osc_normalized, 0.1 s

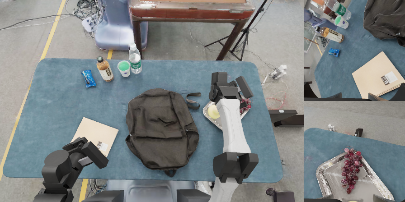R 499 -394 135, 16 -79 -60, -98 -21 2, 74. L 298 261 229, 77 -11 -63, -59 -50 -63, 50. Camera 206 -7 878, 38 -1 -92, -2 -100 0

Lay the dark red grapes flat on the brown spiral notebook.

[0.000, 0.000, 0.000, 0.000, 0.000, 0.000, -0.99, -0.029, 0.063, 0.000, -0.044, 0.029, 0.058, -0.35]
